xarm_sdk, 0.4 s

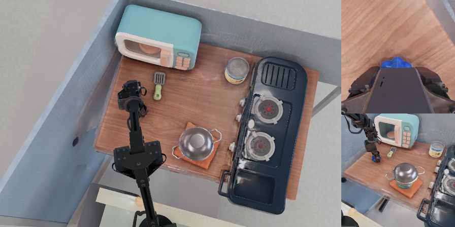R 332 163 16, -1 0 -100, 62 79 0, 55. Camera 7 -35 1281, 25 7 -96, 28 -96 0
arm.set_servo_cartesian([332.1, 163.3, 16.2, -179.8, -0.5, 141.8])
arm.set_gripper_position(834)

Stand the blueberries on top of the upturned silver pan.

arm.set_servo_cartesian([329.5, 163.1, 14.8, -179.6, -0.7, 141.7])
arm.set_gripper_position(781)
